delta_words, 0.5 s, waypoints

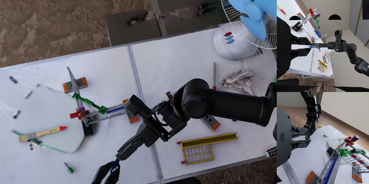R -58 1012 133, -63 67 -39, 26 66 71, 19. L -83 1017 92, 53 24 82, 74 35 -58, 14. Camera 1112, 0 94 34, 100 0 0

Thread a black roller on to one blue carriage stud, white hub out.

R left 5 down 5 near 3 tipaway 0 close 1 L close 14
